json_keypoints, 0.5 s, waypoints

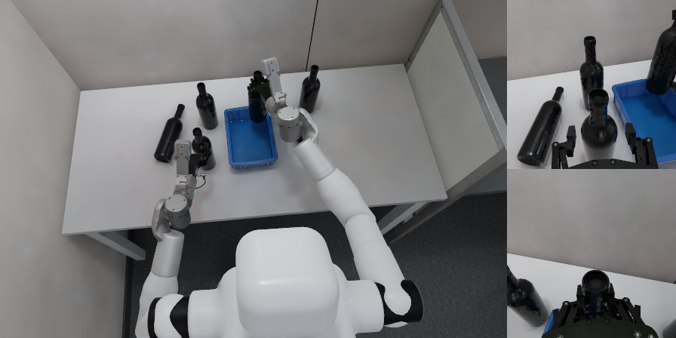R 698 0 293, 89 29 -35, 30 -95 0, 26. L 501 214 230, 93 -12 -34, -12 -99 0, 62. Camera -23 44 1222, 40 -1 -91, -7 -100 -2
{"right": {"points": [591.2, -34.5, 334.1, 691.4, 21.9, 292.7, 705.5, -22.3, 292.5]}, "left": {"points": [389.5, 228.2, 270.9, 496.4, 173.6, 230.1, 506.5, 255.1, 230.0]}}

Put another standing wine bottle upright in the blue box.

{"right": {"points": [592.2, -33.3, 297.5, 696.9, 9.8, 256.4, 702.8, -9.3, 256.3]}, "left": {"points": [436.7, 222.0, 254.6, 544.8, 176.7, 213.6, 552.5, 240.1, 213.7]}}
